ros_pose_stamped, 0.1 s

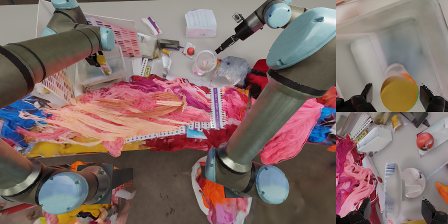R 645 -299 185, -13 58 -80, 63 -58 -52, 75. L 608 344 168, 0 0 -100, 99 -11 0, 71. Camera 76 17 856, 32 -4 -95, -3 -100 3
right_pose: {position: {x: 0.6448, y: -0.2994, z: 0.1852}, orientation: {x: -0.887, y: -0.338, z: -0.045, w: 0.311}}
right_gripper: {position: 0.0752}
left_pose: {position: {x: 0.6076, y: 0.3440, z: 0.1678}, orientation: {x: -0.746, y: -0.666, z: 0.001, w: 0.002}}
left_gripper: {position: 0.0708}

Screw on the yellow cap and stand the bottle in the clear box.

right_pose: {position: {x: 0.6380, y: -0.2761, z: 0.1561}, orientation: {x: -0.887, y: -0.338, z: -0.044, w: 0.312}}
right_gripper: {position: 0.0748}
left_pose: {position: {x: 0.6078, y: 0.3422, z: 0.2052}, orientation: {x: -0.748, y: -0.664, z: -0.001, w: 0.000}}
left_gripper: {position: 0.0743}
